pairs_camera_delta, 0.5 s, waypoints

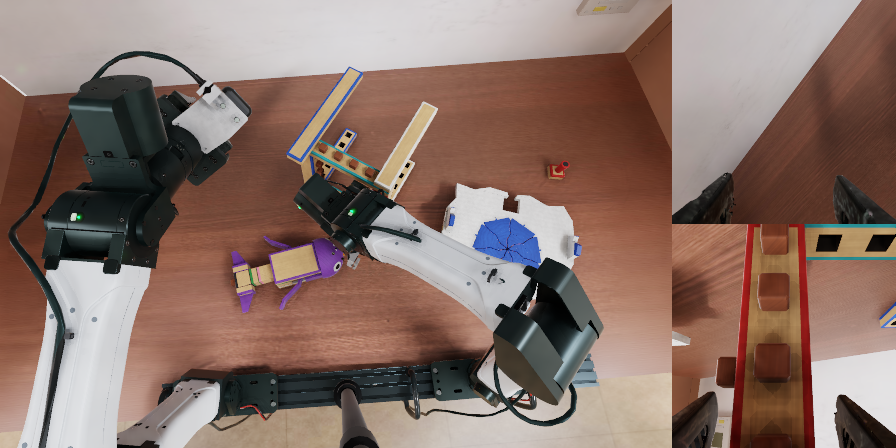R 84 -46 705, 34 -33 88, -86 -49 15, 56. L -187 -150 510, 5 -62 78, 62 63 46, 45. Camera 786, 0 -32 -95

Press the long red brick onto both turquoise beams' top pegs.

R: position x=+1 y=+0 z=-1 rotation rx=+0.6 ry=+0.7 rz=-0.3 grip=-56 | L: grip=+1
